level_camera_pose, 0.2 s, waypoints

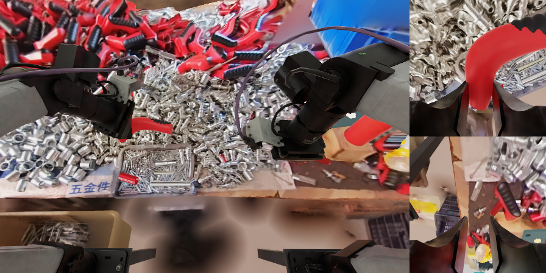R 219 413 183, -5 100 -3, -1 3 100, 28. L -232 448 272, 24 90 36, 88 -4 -47, 29. Camera 598, -1 87 50, 100 1 0
R555603296495600497499503600028 L442612318524590536588496453029

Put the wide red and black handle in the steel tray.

L442615316519588544592500461000
